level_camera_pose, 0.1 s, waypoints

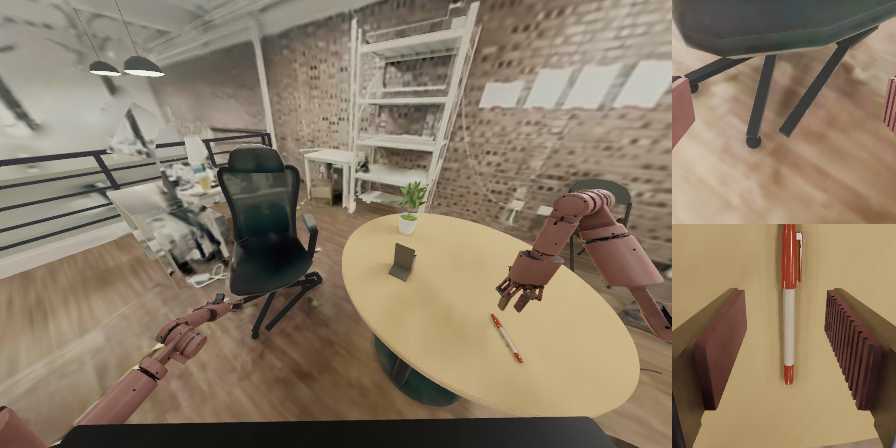R 531 510 361, 0 100 -6, 99 -1 -14, 37. L -449 717 529, -2 65 76, 100 2 1, 81. Base. Camera 611, 0 52 86, 100 0 0
R633627340500600494599499486037 L388679382498565576600502501081 B500500500

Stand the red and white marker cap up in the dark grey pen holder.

R633632340500599487599499487036
